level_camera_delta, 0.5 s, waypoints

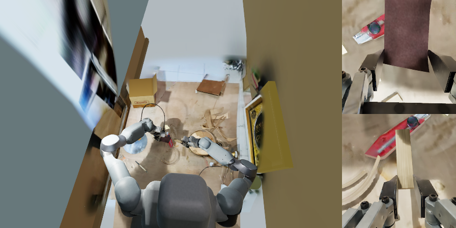R 107 1499 381, -55 80 24, 38 -1 92, 19. L -62 1475 412, 36 93 -9, -26 1 -97, 55. Camera 1572, 1 92 40, 100 -1 0

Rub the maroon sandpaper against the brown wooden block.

R503548497500500501481 L426560468498500497459
